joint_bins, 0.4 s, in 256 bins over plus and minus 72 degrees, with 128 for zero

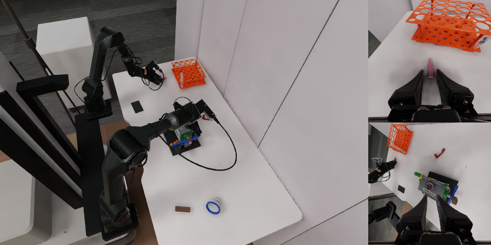R joints 23 105 -83 29 54 -9, 366 -50 198, 14 52 -84, 37 -82 -44, 21. L joints 30 123 -40 25 -39 -7, 390 471 14, 75 14 -65, 20 -98 1, 29. Camera 134 -627 959, 22 58 -78, 93 -36 0

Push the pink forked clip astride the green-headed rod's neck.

128 128 128 128 128 128 54 128 128 128 128 128 128 76
